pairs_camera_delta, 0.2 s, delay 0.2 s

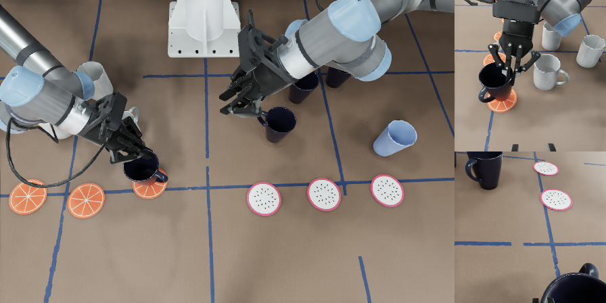R -207 4 742, 60 44 67, -4 85 -52, 12. L -4 -108 646, -68 33 66, -5 -91 40, 33. Camera 808, 5 -40 -92

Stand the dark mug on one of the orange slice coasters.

R: position x=-5 y=+4 z=+3 rotation rx=+0.1 ry=+0.0 rz=+0.2 grip=-12 | L: position x=+0 y=+0 z=+0 grip=+1
